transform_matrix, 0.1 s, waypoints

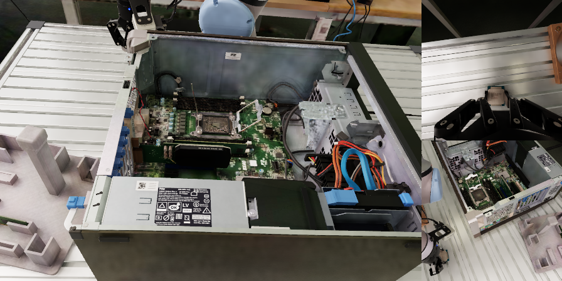R 86 -239 12, 0 0 -100, 13 99 0, 44. Camera 810 -105 492, -67 7 -73, 2 100 8
matrix: -0.992 0.128 0.002 0.086 0.128 0.992 0.001 -0.239 -0.002 0.002 -1.000 0.012; gripper: 0.044

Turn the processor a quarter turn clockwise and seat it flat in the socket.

matrix: -0.991 0.134 0.015 0.086 0.134 0.991 0.005 -0.239 -0.014 0.007 -1.000 0.024; gripper: 0.004
